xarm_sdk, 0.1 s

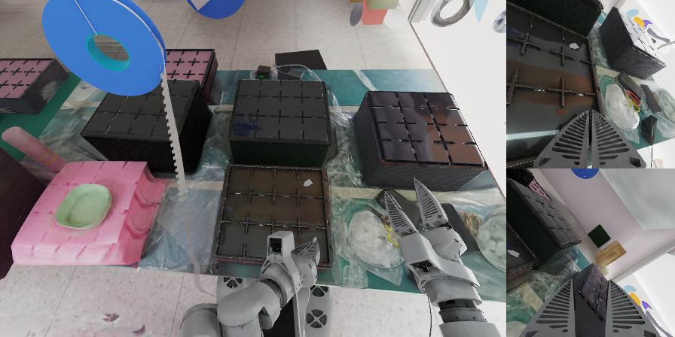R 471 -287 276, 98 0 -20, 16 -62 77, 58. L 367 -98 119, 55 -50 -67, -14 -84 52, 1. Camera 212 29 780, 52 8 -85, 8 -100 -5
right.set_servo_cartesian([470.8, -287.4, 276.4, 104.7, -37.6, 80.9])
right.set_gripper_position(414)
left.set_servo_cartesian([366.8, -98.3, 118.7, 142.2, -32.3, 13.1])
left.set_gripper_position(8)

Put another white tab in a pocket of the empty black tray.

right.set_servo_cartesian([470.8, -287.3, 276.2, 104.8, -37.6, 80.9])
right.set_gripper_position(424)
left.set_servo_cartesian([367.3, -101.5, 100.4, 142.1, -32.2, 13.2])
left.set_gripper_position(0)
